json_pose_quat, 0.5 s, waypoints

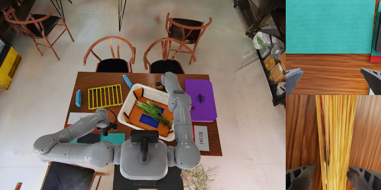R 636 -149 24, 33 5 -94, 93 16 34, 46. L 224 266 72, 0 0 -100, -5 100 0, 79. Camera -129 -13 1305, 46 3 -89, 4 -100 -2
{"right": {"position": [0.636, -0.149, 0.024], "rotation": [0.112, 0.635, 0.753, 0.129], "gripper": 0.046}, "left": {"position": [0.224, 0.266, 0.072], "rotation": [0.001, -0.023, 1.000, -0.001], "gripper": 0.079}}

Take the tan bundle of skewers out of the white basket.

{"right": {"position": [0.598, -0.142, 0.099], "rotation": [0.095, 0.664, 0.730, 0.131]}, "left": {"position": [0.224, 0.264, 0.027], "rotation": [0.000, -0.022, 1.000, -0.001]}}
